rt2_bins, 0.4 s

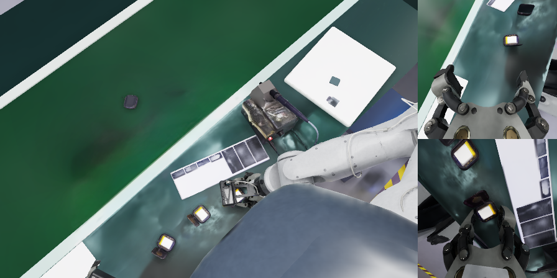R 261 -170 21, 30 40 -87, 81 -59 1, 50. L 324 212 68, 40 -72 -57, -91 -38 -15, 120. Camera 189 18 1017, 25 -23 -94, -68 -73 0

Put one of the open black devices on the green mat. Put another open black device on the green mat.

0 128 128 125 129 129 127 178 127 129 127 128 129 128 0
